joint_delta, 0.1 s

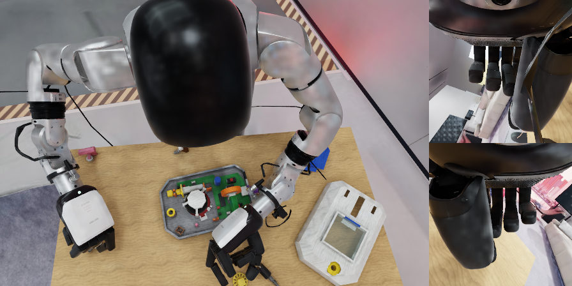R joints 4 -54 -24 -7 -89 -10 -27, 225 -296 214, 30 -35 -89, 75 66 -1, 29, tips 5 93 209, -10 169 199, -14 78 131, -32 80 122, -51 87 115. L joints -67 44 -68 27 105 39 28, 349 38 232, 70 7 -71, -9 100 1, 39, tips -55 -84 192, -71 -176 185, -50 -79 119, -66 -79 108, -83 -84 96. Camera 295 -6 895, -39 5 -92, 13 99 0

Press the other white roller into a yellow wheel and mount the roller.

R500500500500500500500507t500500500i500499500m500500500r500500500 L491501502509487514498496t500500500i500500500r500500500l500500500
